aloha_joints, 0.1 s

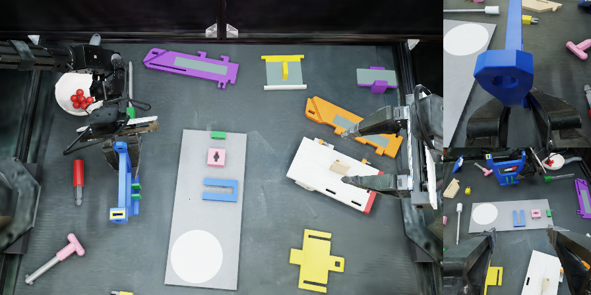R joints -7 -56 49 3 35 -3, 24 -195 302, 7 87 -49, 100 -9 0, 59. L joints 43 23 28 134 -86 -32, 60 177 70, -85 -15 -50, -17 99 0, 12. Camera -173 -23 868, 35 2 -94, 2 -100 -1
[0.759, 0.394, 0.497, 2.335, -1.494, -0.559, 0.21, -0.130, -0.973, 0.859, 0.048, 0.607, -0.044, 1.00]

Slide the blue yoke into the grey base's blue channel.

[0.847, 0.241, 0.768, 2.022, -1.273, -0.570, 0.00, -0.130, -0.973, 0.859, 0.048, 0.607, -0.044, 1.00]
